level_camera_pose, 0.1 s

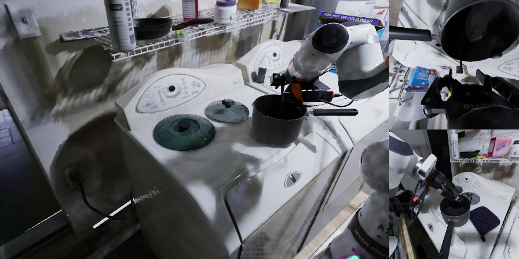R 330 379 796, 10 67 73, -99 7 8, 74. Camera 561, 0 58 81, 100 0 0
R582595449510567573401507508074

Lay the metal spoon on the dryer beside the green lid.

R584593451511566574401507509075
